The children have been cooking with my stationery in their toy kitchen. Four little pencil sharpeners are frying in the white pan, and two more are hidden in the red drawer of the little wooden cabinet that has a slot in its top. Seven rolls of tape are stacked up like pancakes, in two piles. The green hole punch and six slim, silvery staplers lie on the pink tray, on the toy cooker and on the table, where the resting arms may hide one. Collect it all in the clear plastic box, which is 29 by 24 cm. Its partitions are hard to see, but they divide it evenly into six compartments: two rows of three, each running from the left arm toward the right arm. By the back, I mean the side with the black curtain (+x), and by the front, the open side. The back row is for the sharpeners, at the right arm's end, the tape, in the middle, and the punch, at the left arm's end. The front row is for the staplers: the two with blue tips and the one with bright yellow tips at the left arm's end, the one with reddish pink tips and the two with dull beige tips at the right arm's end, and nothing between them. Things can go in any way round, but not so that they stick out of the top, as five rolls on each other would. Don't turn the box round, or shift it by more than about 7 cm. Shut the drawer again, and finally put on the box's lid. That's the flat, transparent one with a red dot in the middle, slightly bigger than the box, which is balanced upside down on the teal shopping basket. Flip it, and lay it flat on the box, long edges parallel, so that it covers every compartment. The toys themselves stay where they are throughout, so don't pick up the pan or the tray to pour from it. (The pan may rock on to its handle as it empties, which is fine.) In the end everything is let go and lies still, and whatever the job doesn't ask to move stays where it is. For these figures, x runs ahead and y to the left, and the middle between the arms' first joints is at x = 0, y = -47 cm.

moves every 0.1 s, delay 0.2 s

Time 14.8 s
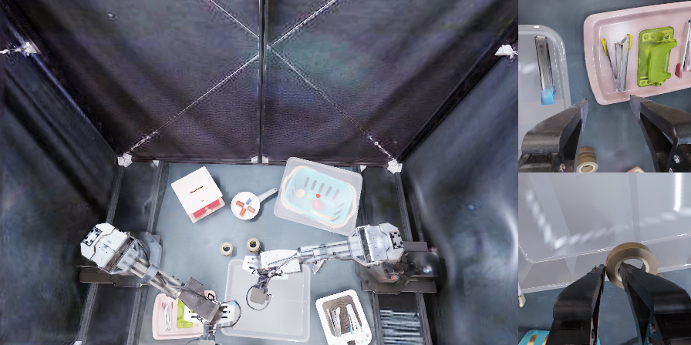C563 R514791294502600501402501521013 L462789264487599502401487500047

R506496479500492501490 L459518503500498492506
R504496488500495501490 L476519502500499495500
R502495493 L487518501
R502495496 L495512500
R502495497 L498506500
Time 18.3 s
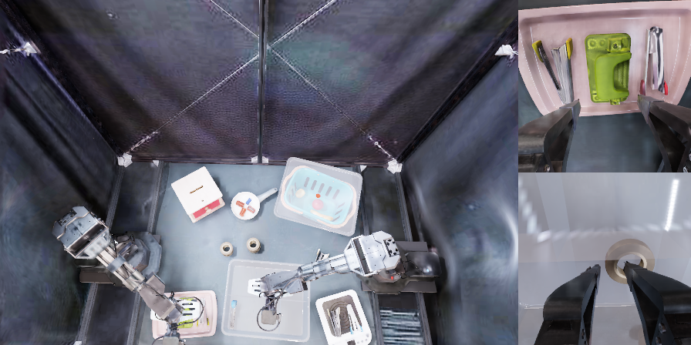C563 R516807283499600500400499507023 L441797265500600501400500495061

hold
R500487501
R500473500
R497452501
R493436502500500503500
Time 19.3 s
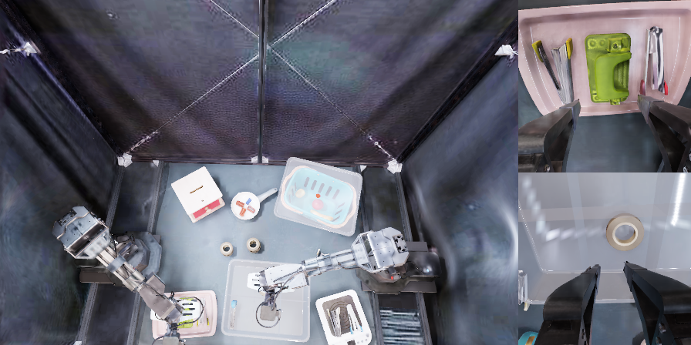C563 R517791288503600501401503511024 L441797265500600501400500495061

R481502567500515502500
R484505554500511502505
R486506543500509502500
R489507527500505502500
R491507517500503502500
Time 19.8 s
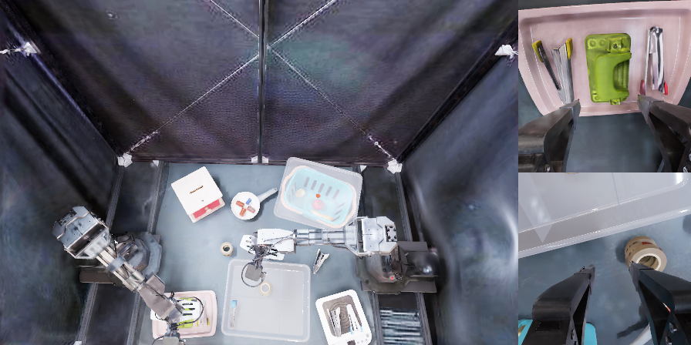C563 R510792314502600500405502532035 L441797265500600501400500495061

R493503508
R494499506
R495496504
R495495503
R495495504
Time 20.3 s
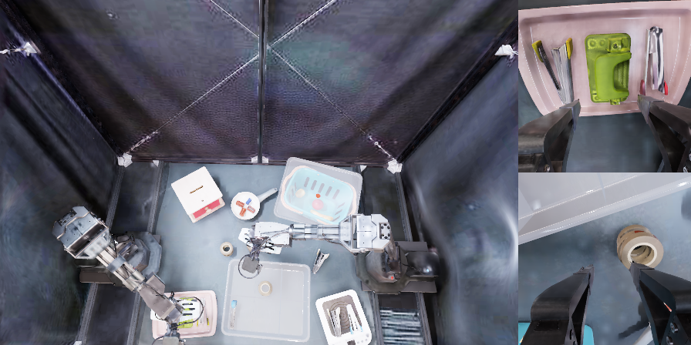C563 R509795319502600500407502536035 L441797265500600501400500495061

R495495503
R496496503
R497498502
R498498502
hold
hold
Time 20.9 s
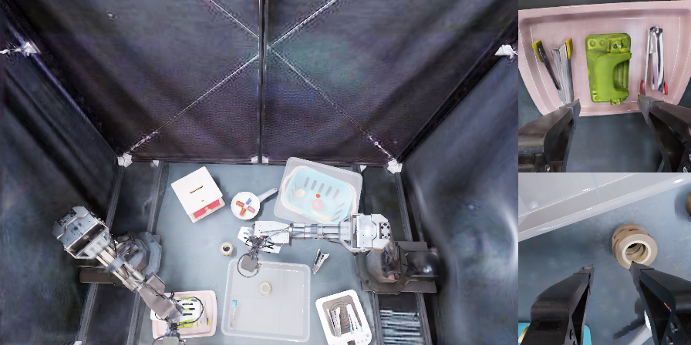C563 R508794320500600500407500536035 L441797265500600501400500495061

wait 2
R499508502
R497517504
R497521503
R499521502
R501518500
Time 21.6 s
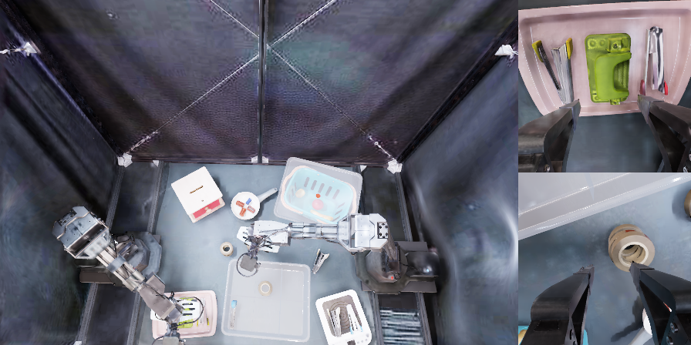C563 R507797321500600500407500536035 L441797265500600501400500495061

R503516499
R504511499
R505508499
R505505499
R504505499
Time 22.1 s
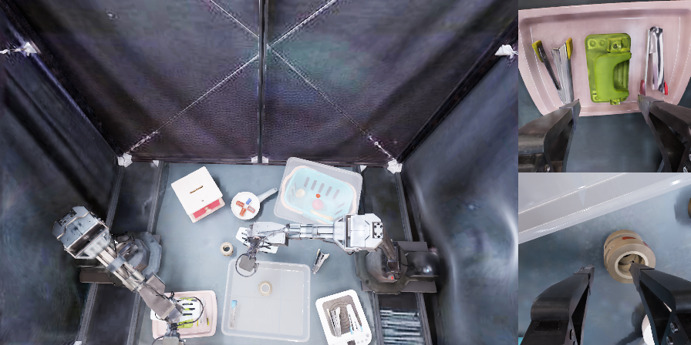C563 R505801321499600500407499536035 L441797265500600501400500495061

R503504499
R502502499
R501501500501499499465
R501500499500499500465
R501500500500500500479
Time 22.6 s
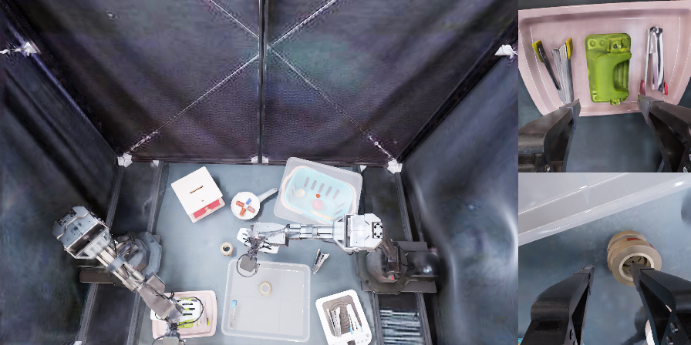C563 R507803321500600500407500536028 L441797265500600501400500495061

R500500499500500500489
R500500499500500500489
R500499499500500500489
R500485500
R500471500
R500457493500498501490
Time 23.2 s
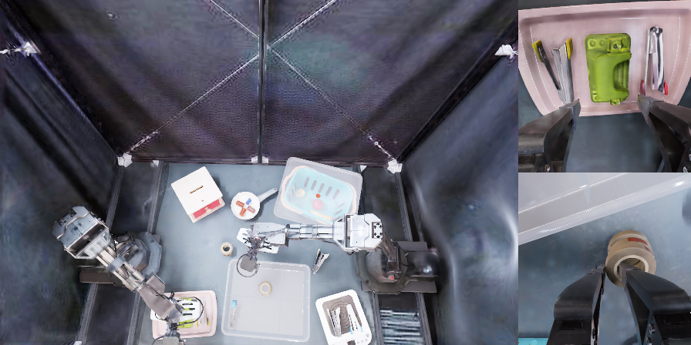C563 R507803321501600500407501536012 L441797265500600501400500495061

R499447485501497503490
R503460462501491504490
R508477441500486504490
R513491429500484503490
R515497428500484502490
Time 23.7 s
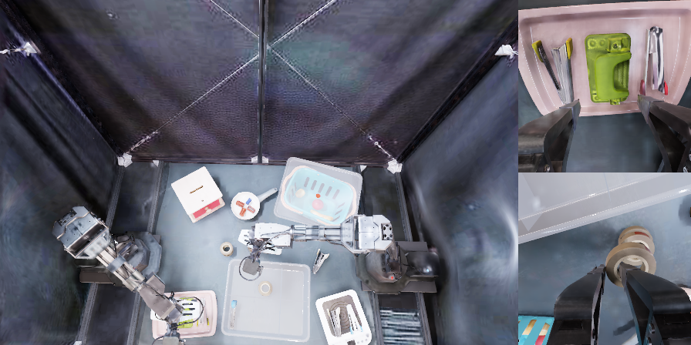C563 R510791315503600500405502531012 L441797265500600501400500495061

R513498440500487502490
R511497452500490502490
R507496467500493502490
R504495477500495502490
R501494487500497502490
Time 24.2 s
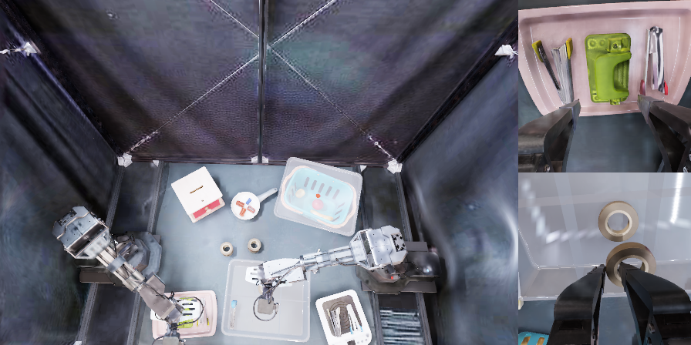C563 R516793288502600500401502510012 L441797265500600501400500495061

R500493494
R499492497
R498493498
R498493498
R498493498
R499494497
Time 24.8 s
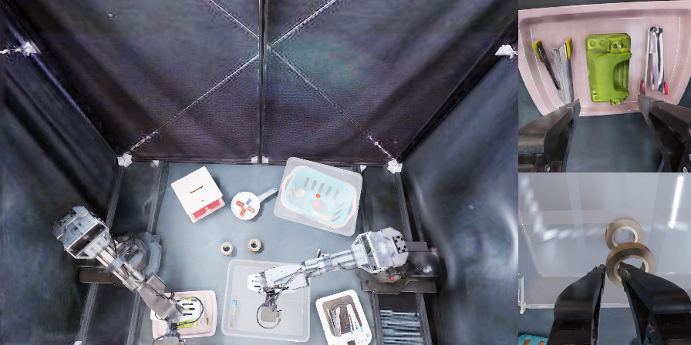C563 R517793285502600501400502507012 L441797265500600501400500495061

R499496497
R499498498
hold
hold
hold
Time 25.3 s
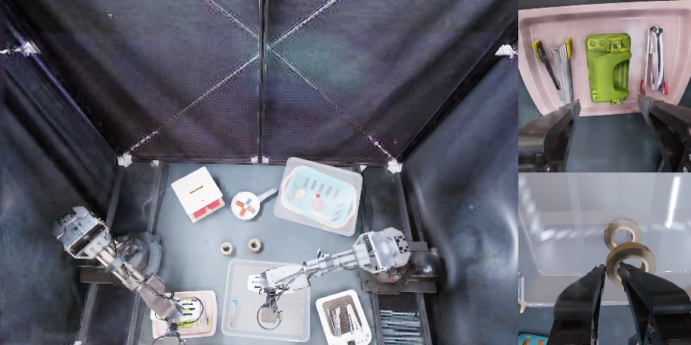C563 R517791284501600501400501507012 L441797265500600501400500495061

R499509500
R499519500
R500527499
R502532499
R504532499
R505530499
R504524499
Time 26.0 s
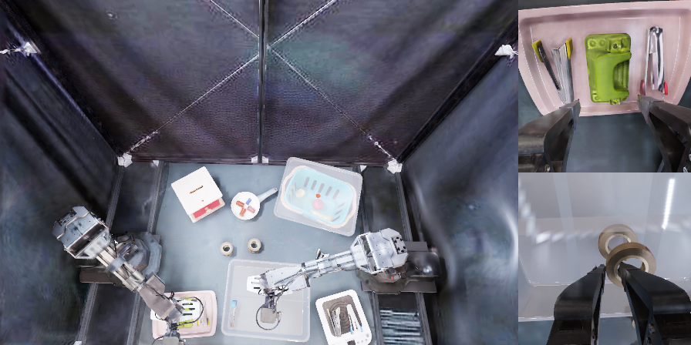C563 R515797284498600500400498507012 L441797265500600501400500495061

R505521500
R505516500
R505513500
R505511500
R505510500
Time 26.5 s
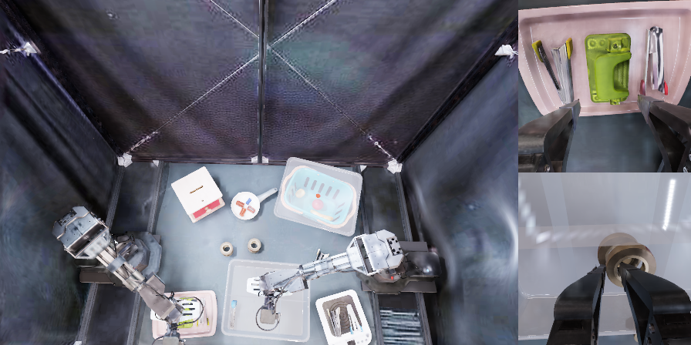C563 R515802283498600500400498507012 L441797265500600501400500495061

R505510500500500498514
R505510501500500498511
R504508501501500498508
R503505501
R502502500
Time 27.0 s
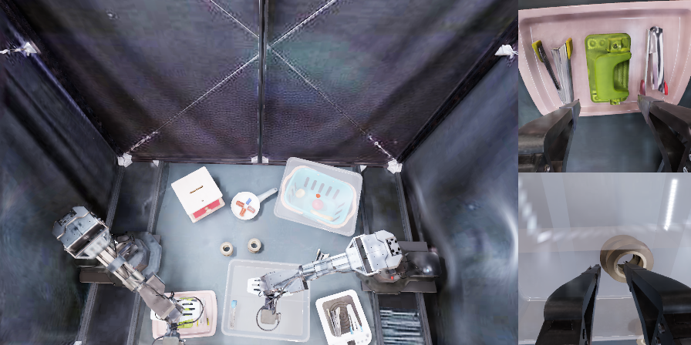C563 R516804283499600500400499507022 L441797265500600501400500495061

hold
R501487501
R500474500
R498456502499501501500
R493441504499502503500
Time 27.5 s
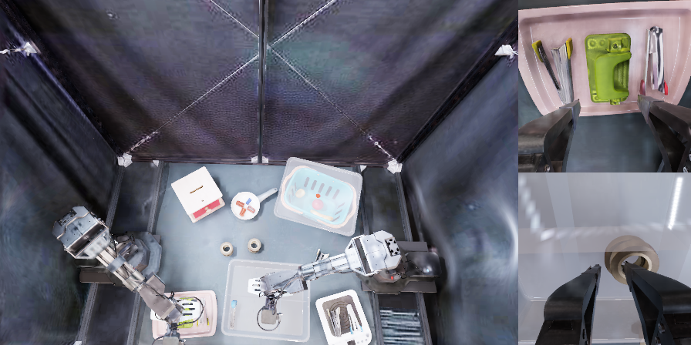C563 R518804283502600501400502507022 L441797265500600501400500495061

R488451522499505504500
R484467539499509504500
R480484559499513503508
R478493570500515503508
R478501570500515503509
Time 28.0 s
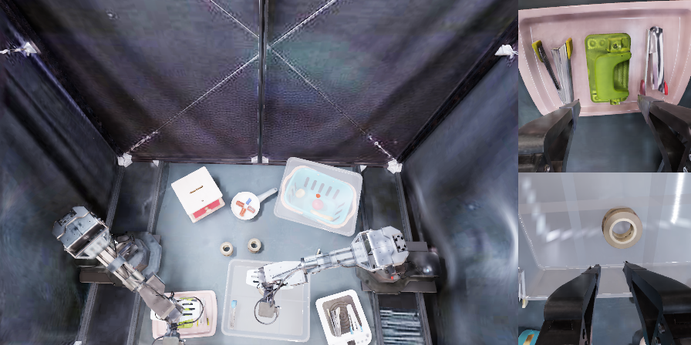C563 R516790290503600501401502513024 L441797265500600501400500495061

R480506566500514502505
R483510551500511502505
R486514540500508502500
R490514523500504502500
R492511513500502502500
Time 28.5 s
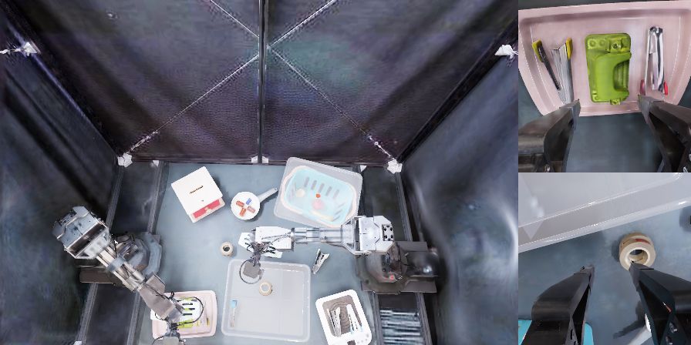C563 R509794317502600500406501533035 L441797265500600501400500495061

R494505507
R495500505
R496497504
R496496504
R497496505
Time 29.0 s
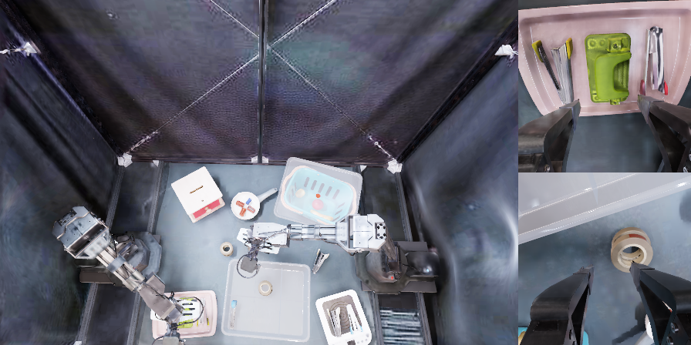C563 R507798320502600500406501535036 L441797265500600501400500495061

R497496504
R497497504
R498497503
R498498502
R499498501
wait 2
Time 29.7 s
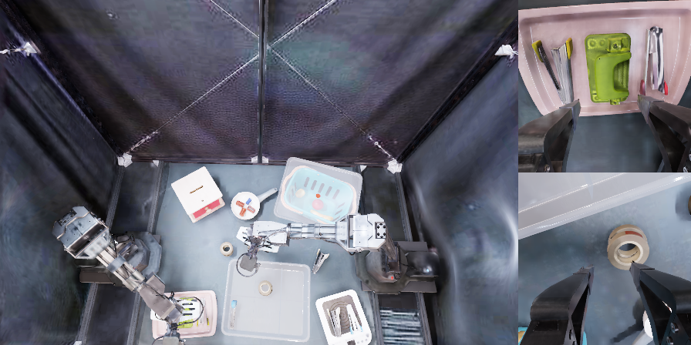C563 R507798321501600500407500536036 L441797265500600501400500495061

hold
R503507500
R505515501
R506520500
R506521501
R505519500
R506518500
R505513500
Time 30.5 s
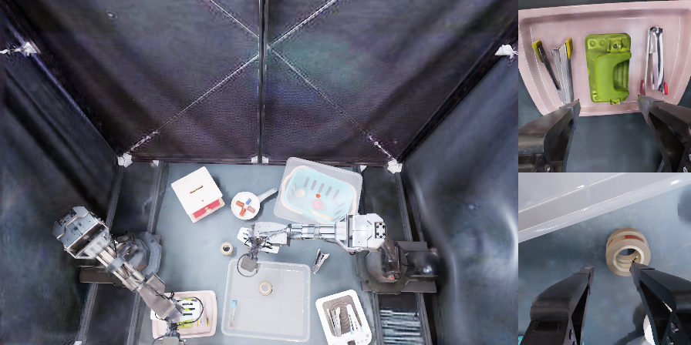C563 R506802321498600501407498536036 L441797265500600501400500495061

R505510499
R505508500
R506507500
R505507500
R504505500
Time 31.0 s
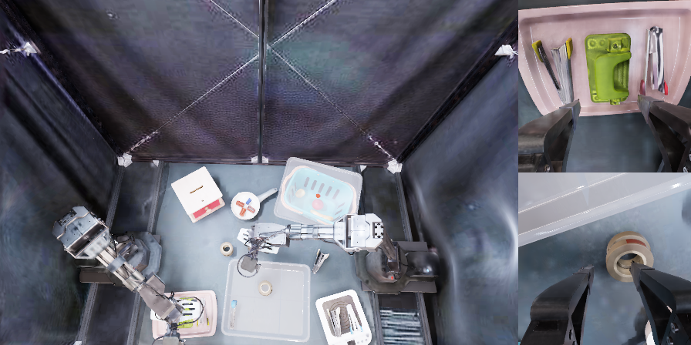C563 R507804321498600501407498536036 L441797265500600501400500495061

R502503500500500499464
R501501499500500500464
R501500500500500500479
R501501501500500500489
R501501500500500500489
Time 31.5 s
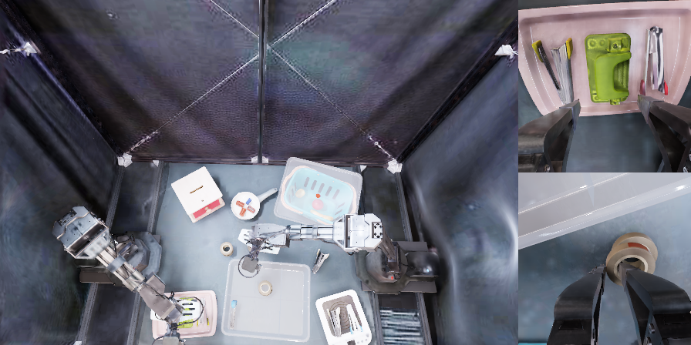C563 R508805321500600500407500536012 L441797265500600501400500495061

R501501500500500500489
R500488500
R500476500
R500459498
R496442497
R498448483500496503490
R501460468500493503490
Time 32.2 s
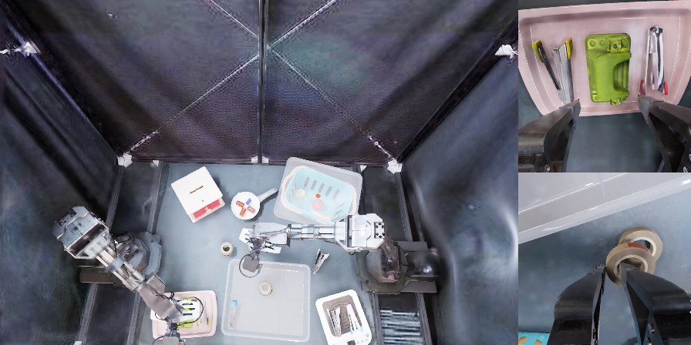C563 R510800321503600500407503536012 L441797265500600501400500495061

R505477447500488503490
R509488433500485503490
R511495432500485503490
R511496437500486503490
R509496450500490503490
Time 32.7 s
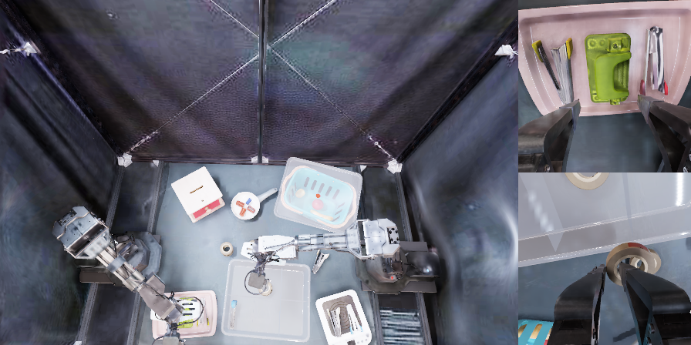C563 R513791304503600500403502523012 L441797265500600501400500495061

R507495460500492502490
R504494472499494502490
R503493479499496502490
R501493487499498503490
R500492491
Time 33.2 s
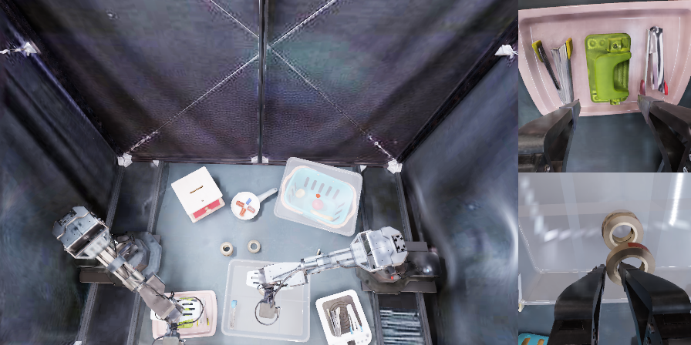C563 R517793287502600501400502509012 L441797265500600501400500495061

R498491494
R499491495
R499491496
R499492496
R499493496
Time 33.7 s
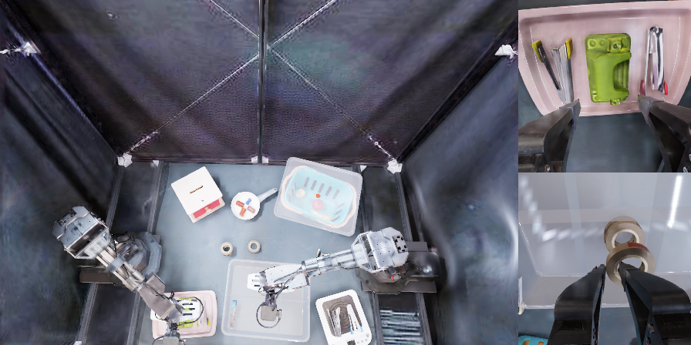C563 R517793285501600500400501508012 L441797265500600501400500495061

R499496497
R499497498
hold
hold
R499507498
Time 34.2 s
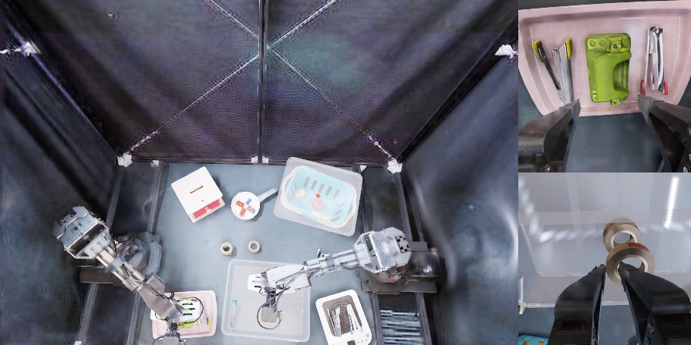C563 R517791284500600500400500507012 L441797265500600501400500495061

R499515497
R500520497
R502525498
R503526499501500497490
R503525499501500497490
R503521499501500497490
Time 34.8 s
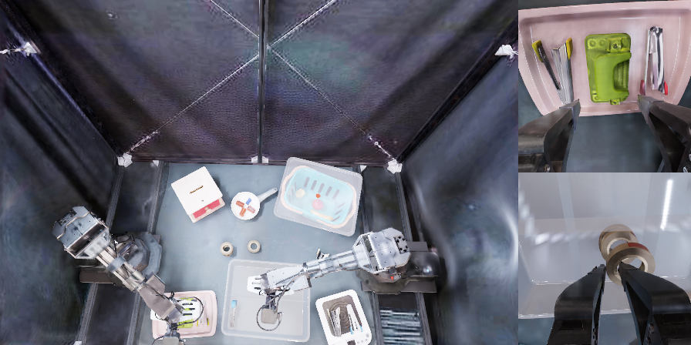C563 R516795283497600499400497507012 L441797265500600501400500495061

R503519500501500497490
R504516500501500497490
R504512501
R504511501
R504510501
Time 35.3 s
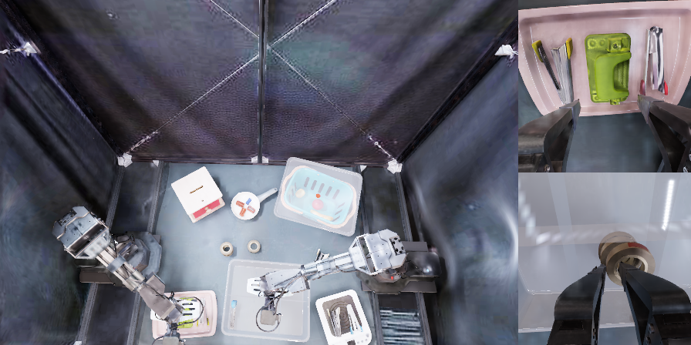C563 R515799282497600500400498508012 L441797265500600501400500495061

R504510501501500497514
R504510502501500497511
R504508501501500498508
R502505501
R501503501
hold
